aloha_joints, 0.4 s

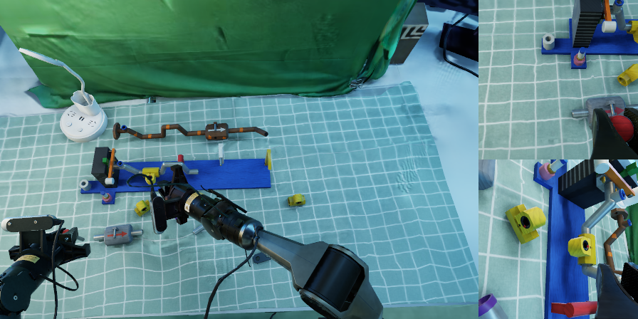R joints 54 114 -76 14 -3 -72, 350 140 123, 53 65 -54, 71 1 71, 14. L joints 16 43 -39 -18 50 24, 223 321 191, 64 0 -77, 0 -100 1, 18. Camera 48 -27 902, 43 -3 -90, -3 -100 2
[0.277, 0.754, -0.682, -0.307, 0.874, 0.419, 0.18, 0.939, 1.983, -1.322, 0.246, -0.055, -1.253, 0.14]

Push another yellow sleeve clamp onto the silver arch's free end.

[0.280, 0.753, -0.681, -0.307, 0.874, 0.423, 0.02, 1.025, 2.011, -1.257, 0.674, -0.228, -1.085, 0.27]
